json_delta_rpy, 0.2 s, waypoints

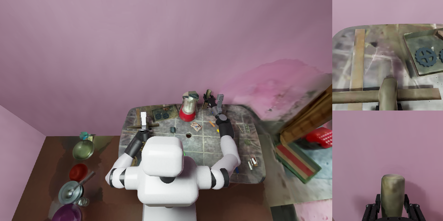R 706 -324 170, 96 26 -9, 23 -94 -24, 43. L 474 179 24, 57 5 -82, 9 -100 0, 33. Camera -165 -9 1294, 54 2 -84, 0 -100 -2

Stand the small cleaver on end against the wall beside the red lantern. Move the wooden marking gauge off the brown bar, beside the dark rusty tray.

{"right": {"position": {"x": 7.0, "y": 3.8, "z": 0.1}, "rotation": {"roll": 0.1, "pitch": -0.2, "yaw": 0.1}, "grip": 0.00}, "left": {"grip": 0.00}}
